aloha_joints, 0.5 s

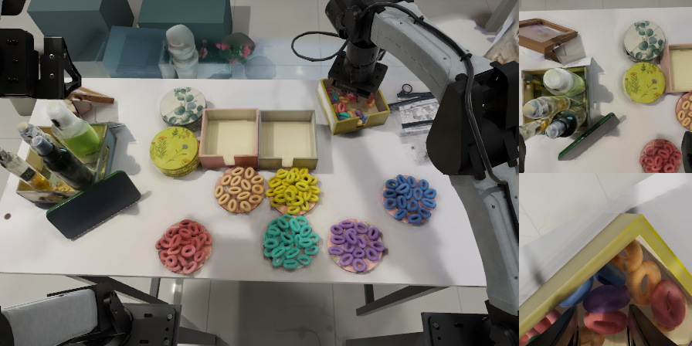R joints 24 152 140 -74 7 49, 486 -121 25, 11 -9 -99, -44 -90 3, 32. L joints 13 76 98 -84 7 12, 273 352 325, 49 -1 -87, -1 -100 0, 98. Camera -23 52 679, 43 4 -90, 3 -100 -2
[0.227, 1.329, 1.716, -1.460, 0.119, 0.205, 1.00, 0.412, 2.646, 2.438, -1.294, 0.131, 0.862, 0.33]

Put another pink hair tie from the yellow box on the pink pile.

[0.227, 1.329, 1.716, -1.460, 0.119, 0.205, 1.00, 0.413, 2.651, 2.436, -1.297, 0.134, 0.874, 0.20]
